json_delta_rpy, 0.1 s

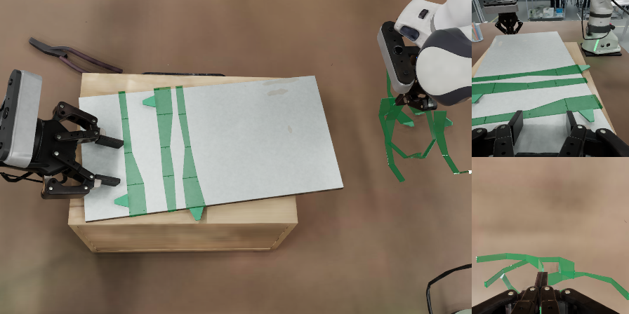R 454 -410 126, 0 0 -100, 99 14 0, 2. L 271 112 229, -1 -86 -50, -100 1 0, 57. Camera 0 1 917, 38 -10 -92, -2 -100 10

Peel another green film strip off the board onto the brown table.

{"right": {"position": {"x": 0.6, "y": 0.5, "z": -0.4}, "grip": 0.00}, "left": {"grip": 0.64}}
